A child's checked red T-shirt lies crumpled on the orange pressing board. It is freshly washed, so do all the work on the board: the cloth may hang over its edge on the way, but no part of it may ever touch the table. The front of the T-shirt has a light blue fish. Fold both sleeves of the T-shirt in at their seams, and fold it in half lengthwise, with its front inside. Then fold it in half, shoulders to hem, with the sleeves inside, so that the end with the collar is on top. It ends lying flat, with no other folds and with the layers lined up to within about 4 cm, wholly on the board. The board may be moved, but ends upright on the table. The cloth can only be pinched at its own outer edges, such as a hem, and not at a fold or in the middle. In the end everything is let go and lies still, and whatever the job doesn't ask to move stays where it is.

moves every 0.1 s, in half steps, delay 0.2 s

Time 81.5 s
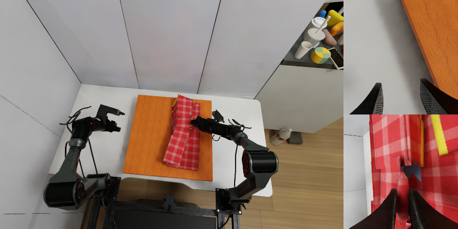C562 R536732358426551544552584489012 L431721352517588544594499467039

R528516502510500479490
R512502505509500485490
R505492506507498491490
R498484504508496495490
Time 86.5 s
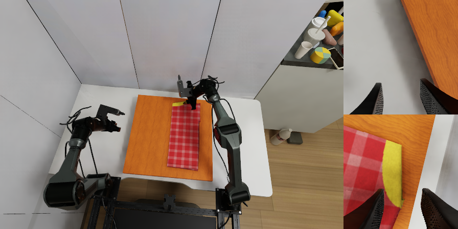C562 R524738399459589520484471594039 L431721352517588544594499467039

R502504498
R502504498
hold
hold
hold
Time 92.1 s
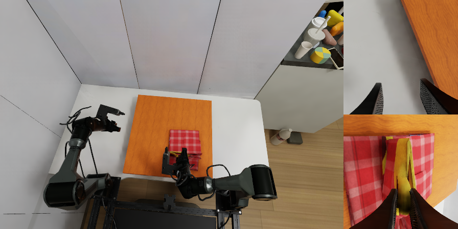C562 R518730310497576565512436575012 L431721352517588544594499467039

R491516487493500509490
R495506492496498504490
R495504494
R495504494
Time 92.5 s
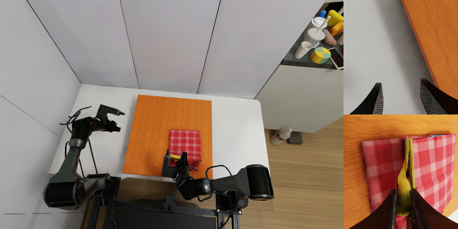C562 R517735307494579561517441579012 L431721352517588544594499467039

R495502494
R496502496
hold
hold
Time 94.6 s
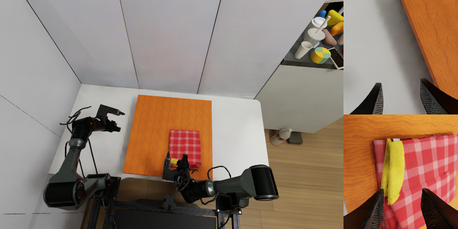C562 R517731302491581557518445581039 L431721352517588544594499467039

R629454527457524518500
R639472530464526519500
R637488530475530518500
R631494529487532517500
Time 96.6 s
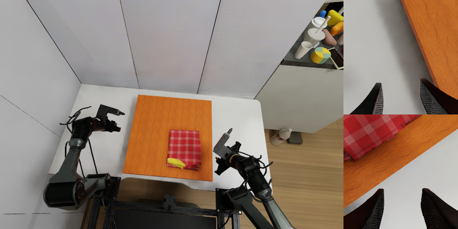C562 R564718312485589542561475575039 L431721352517588544594499467039

hold
hold
hold
hold
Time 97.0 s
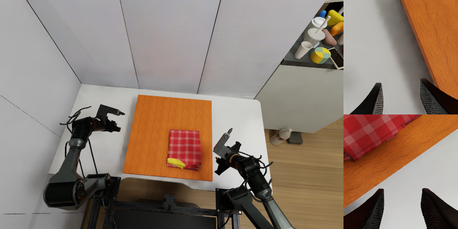C562 R564718312485589542561475575039 L431721352517588544594499467039

hold
hold
hold
hold
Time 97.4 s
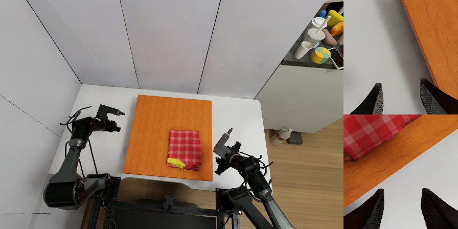C562 R564718312485589542562475575039 L431721352517588544594499467039

hold
hold
hold
hold
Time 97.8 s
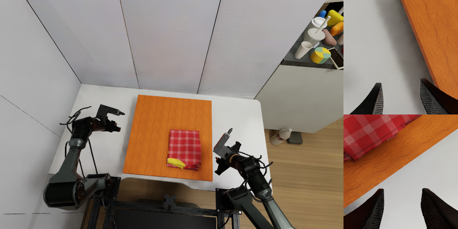C562 R564718312485589542562475575039 L431721352517588544594499467039

done
